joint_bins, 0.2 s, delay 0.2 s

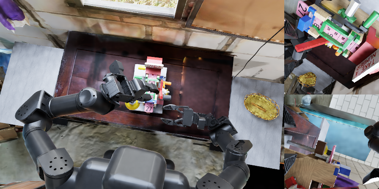R joints -37 -37 96 -47 -52 -76 49, 316 -83 107, -4 100 0, 95 3 31, 46. L joints -48 44 -52 -135 165 -23 74, 367 -17 293, 14 -62 -77, 57 -59 57, 37. Camera 148 -8 1376, 19 3 -98, 16 -99 0

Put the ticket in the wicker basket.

130 126 128 132 113 124 144 149 139 145 134 115 126 143 113 101
